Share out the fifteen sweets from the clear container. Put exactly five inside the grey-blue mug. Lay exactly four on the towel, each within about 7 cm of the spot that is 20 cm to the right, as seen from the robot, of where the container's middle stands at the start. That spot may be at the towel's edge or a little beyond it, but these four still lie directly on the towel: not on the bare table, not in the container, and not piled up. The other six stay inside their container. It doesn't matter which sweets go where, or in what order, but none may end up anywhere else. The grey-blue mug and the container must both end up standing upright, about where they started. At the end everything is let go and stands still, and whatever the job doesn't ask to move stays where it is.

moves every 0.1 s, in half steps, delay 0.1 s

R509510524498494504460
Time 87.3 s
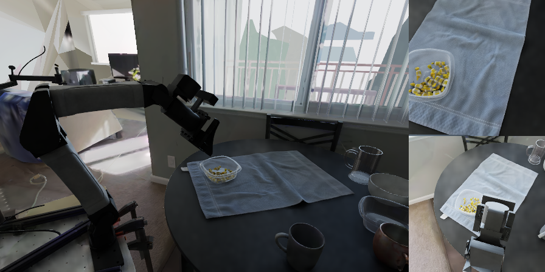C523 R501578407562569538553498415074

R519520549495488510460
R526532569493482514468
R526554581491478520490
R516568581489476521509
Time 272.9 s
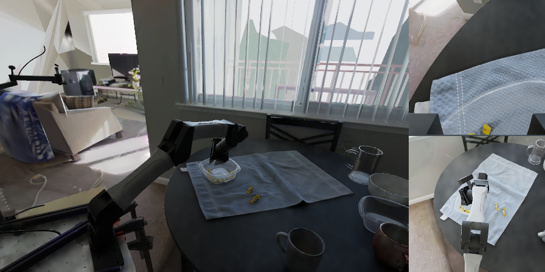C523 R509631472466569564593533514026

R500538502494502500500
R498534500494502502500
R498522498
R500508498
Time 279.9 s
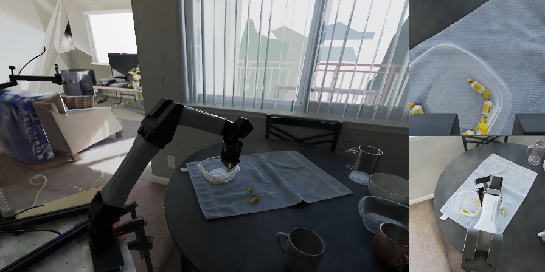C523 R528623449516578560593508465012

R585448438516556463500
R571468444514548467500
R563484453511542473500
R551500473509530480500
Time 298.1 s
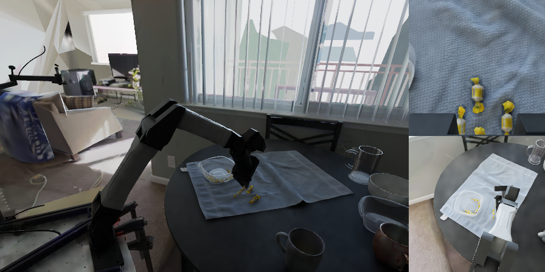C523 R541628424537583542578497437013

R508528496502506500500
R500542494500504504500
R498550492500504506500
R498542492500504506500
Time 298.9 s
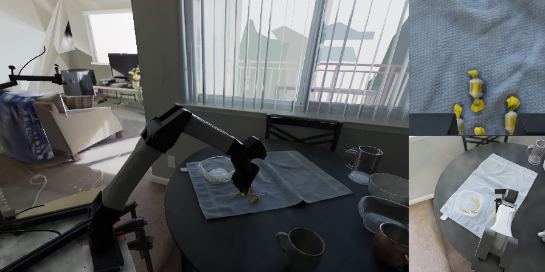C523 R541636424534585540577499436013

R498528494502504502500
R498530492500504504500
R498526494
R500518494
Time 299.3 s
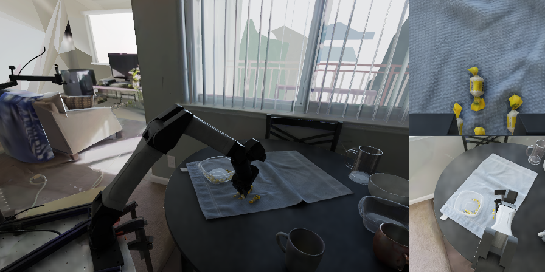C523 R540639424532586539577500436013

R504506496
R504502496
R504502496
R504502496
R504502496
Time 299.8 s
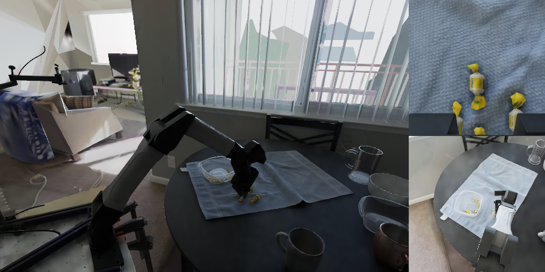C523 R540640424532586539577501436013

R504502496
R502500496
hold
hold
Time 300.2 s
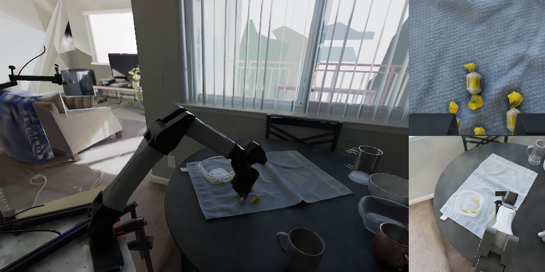C523 R540641423533586539576501435013

hold
R500496500
R500496500
hold
R500496500
R500496502
R500496500500500498514
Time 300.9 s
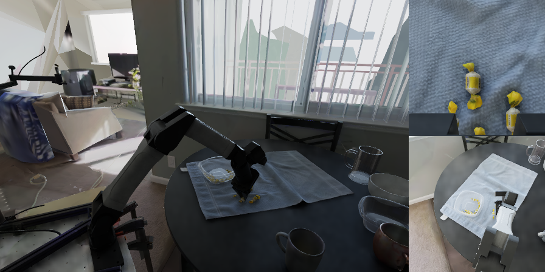C523 R540641423533586539576501435013

R502496500500500498509
R500494502
R502492502502500498495
R502492502502500498505
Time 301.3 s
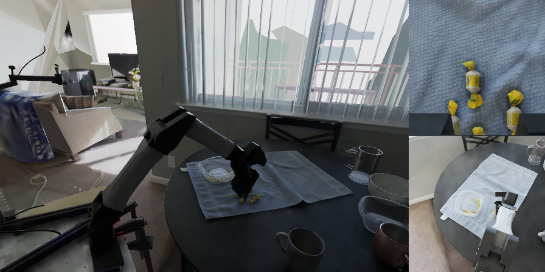C523 R540641423533586539576501435020

R502492502
R502492502
R504492502
R512446507505500488500
R521398511509500480500
R518356501511500475500
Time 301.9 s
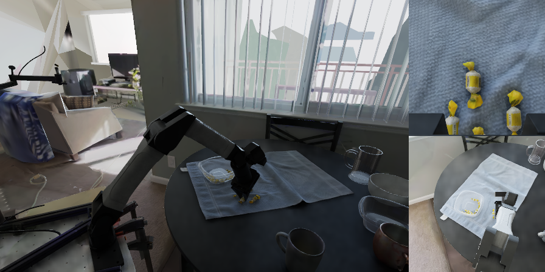C523 R540640423534586539576500435022

R510330493513500473500
R482358467507500486500
R453406443498498504500
R431466434489498519528
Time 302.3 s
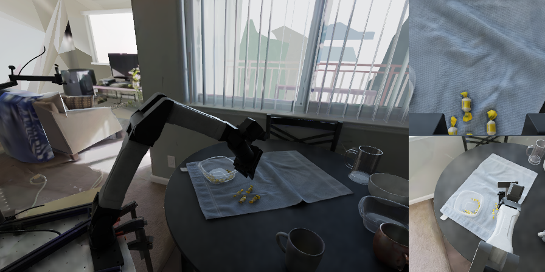C523 R544613422549575545574492433022

R419508438486496531528
R419522450486492531516
R434520466489492525500
R441506473493490520500
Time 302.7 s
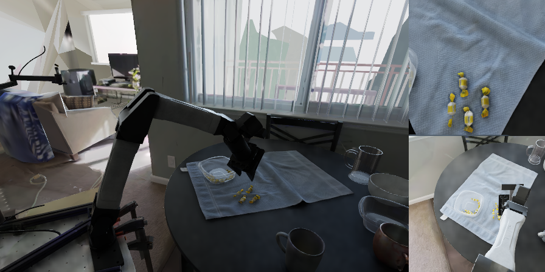C523 R538610414544580541573495431050

R451496479495490516500
R455492480497492514500
R459492480497492514500
R459496482497492514500
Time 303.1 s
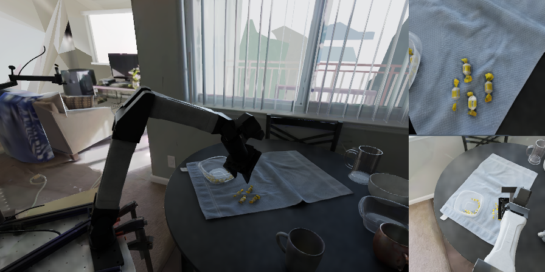C523 R534610411541582540573496432049

R459498484497492514500
R459498484497492514500
R461498486497492514500
R464500490497492512500
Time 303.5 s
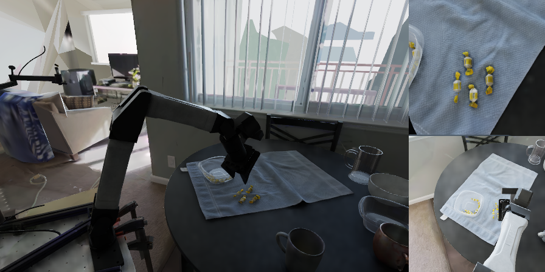C523 R531609409539584539573497432049

R470500492499492510500
R472502495499492510500
R474500497500492508500
R476500497500492508500
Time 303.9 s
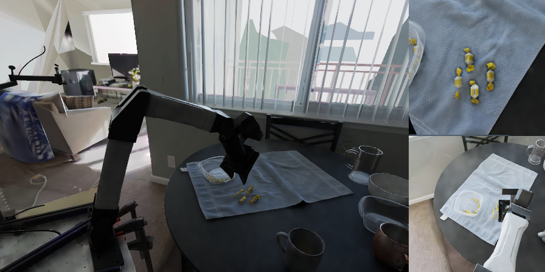C523 R530609408538584538574498432049

R476500497500492508500
R480500497500494508500
R486500499500496506500
R492500500
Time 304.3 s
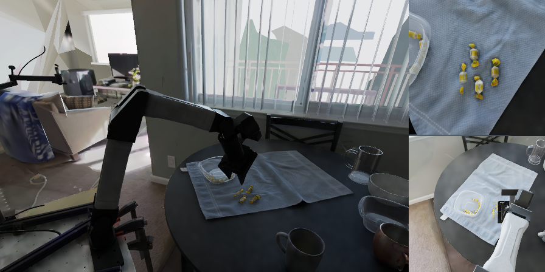C523 R528609408535585539575500434049

hold
R504496502
R506496502
R506496502
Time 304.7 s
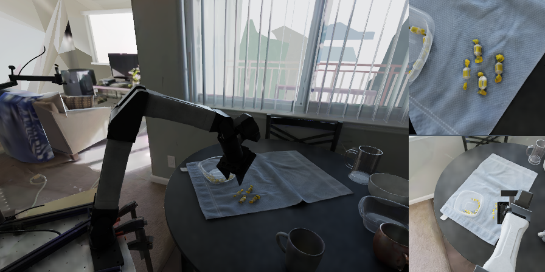C523 R527609407532586539576501435049

R506496502
R506496500
R506496502
R506496502
R506496502
R506496500
R506496500
R506496502
R506498500
R504500500
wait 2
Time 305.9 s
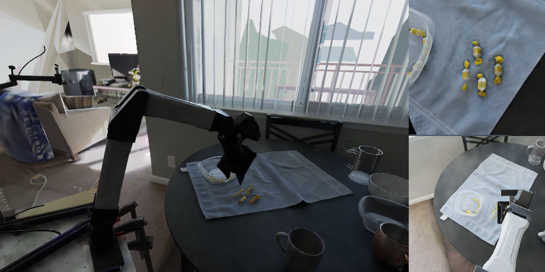C523 R527609407533586540576501435049

hold
hold
hold
hold
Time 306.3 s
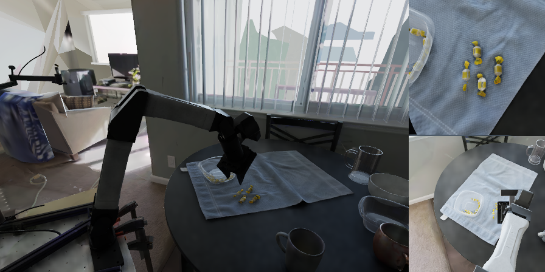C523 R527609407533586540576501435049

done
